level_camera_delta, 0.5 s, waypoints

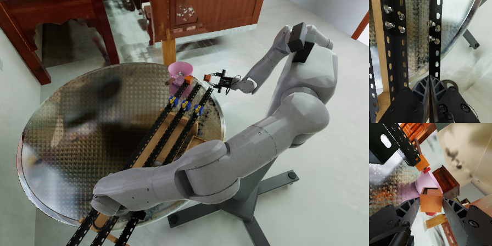R 150 854 1034, -89 9 44, 20 -80 57, 40. L -196 837 216, 3 100 5, 91 -1 -40, 2. Camera 940, 0 78 62, 100 0 0

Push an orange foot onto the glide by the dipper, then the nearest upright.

R540488454564508475461 L500500500500500500498
